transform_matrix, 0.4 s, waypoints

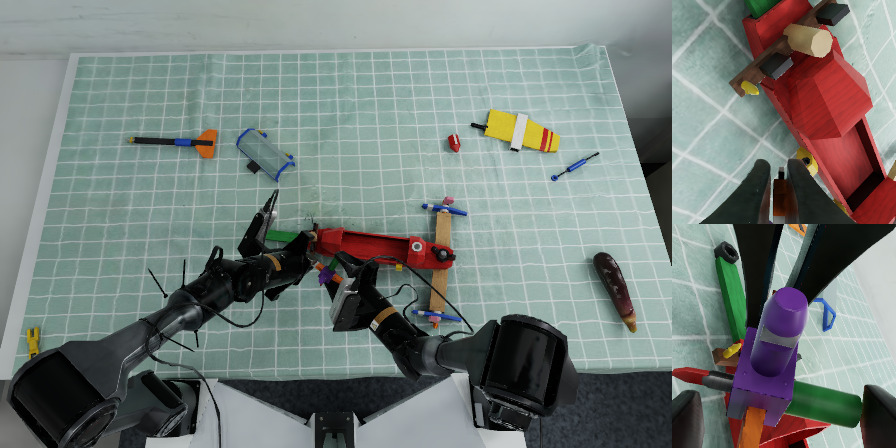R 230 -6 93, 75 58 -32, 56 -29 77, 65. L 247 44 97, 35 -49 -80, 64 -50 58, 6. Camera 6 0 928, 36 -1 -93, -2 -100 0
right matrix: -0.352 0.563 0.747 0.230 0.759 -0.295 0.580 -0.006 0.547 0.772 -0.324 0.093; gripper: 0.065
left matrix: 0.686 0.639 0.348 0.247 0.715 -0.502 -0.486 0.044 -0.136 0.582 -0.802 0.097; gripper: 0.006

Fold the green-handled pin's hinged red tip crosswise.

right matrix: -0.328 0.584 0.743 0.232 0.732 -0.340 0.590 0.000 0.597 0.738 -0.316 0.091; gripper: 0.067
left matrix: 0.684 0.639 0.351 0.248 0.717 -0.501 -0.485 0.044 -0.134 0.583 -0.801 0.098; gripper: 0.000
